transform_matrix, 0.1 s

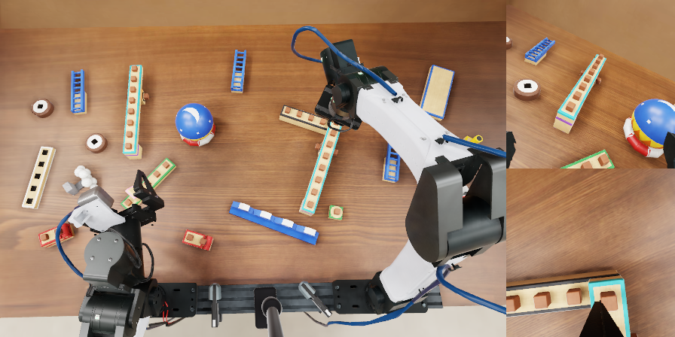R 416 -183 97, 32 -15 -94, -46 -89 -1, 0. L 226 285 168, 94 24 -23, 31 -90 32, 92. Camera 61 29 780, 30 -1 -95, -2 -100 0
right matrix: 0.826 -0.465 0.319 0.416 -0.439 -0.885 -0.155 -0.183 0.354 -0.012 -0.935 0.097; gripper: 0.000
left matrix: 0.135 0.306 0.943 0.226 0.370 -0.898 0.238 0.285 0.919 0.316 -0.234 0.168; gripper: 0.092

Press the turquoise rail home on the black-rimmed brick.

right matrix: 0.834 -0.463 0.299 0.410 -0.435 -0.886 -0.159 -0.187 0.339 0.002 -0.941 0.079
